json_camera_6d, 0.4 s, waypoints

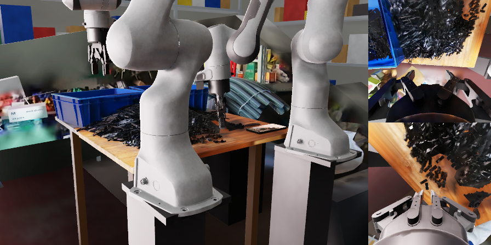R 135 0 1172, 11 97 22, 6 -23 97, 22. L -300 -177 1185, 0 97 22, 62 17 -76, 85. Camera 337, 0 -97 -23
{"right": {"position": [0.135, 0.000, 1.172], "rotation": [-0.992, 0.091, 0.082, 0.060, -0.226, 0.972], "gripper": 0.022}, "left": {"position": [-0.300, -0.177, 1.185], "rotation": [0.781, -0.140, 0.608, 0.624, 0.173, -0.762], "gripper": 0.085}}

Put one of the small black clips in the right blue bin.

{"right": {"position": [0.140, 0.049, 1.181], "rotation": [-0.992, 0.121, -0.043, -0.069, -0.218, 0.974], "gripper": 0.022}, "left": {"position": [-0.299, -0.178, 1.185], "rotation": [0.783, -0.141, 0.606, 0.623, 0.172, -0.764], "gripper": 0.085}}
